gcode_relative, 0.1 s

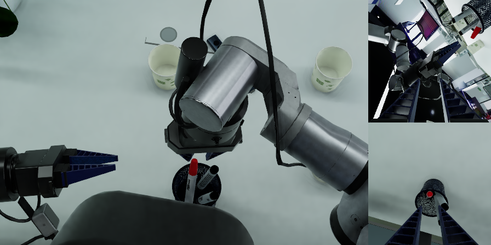R 356 -27 165, -1 12 -99, 27 -96 -12, 32. L 293 107 247, 21 -98 2, 61 12 -79, 38. Camera 52 -55 1140, 35 6 -94, 17 -99 0

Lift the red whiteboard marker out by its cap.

T1 G91 G1 X1.3 Y0.5 Z-0.5 A-0.2 B0.0 C-0.4 S32.2
T2 G91 G1 X0.0 Y0.0 Z0.0 A0.0 B0.0 C0.0 S38.2
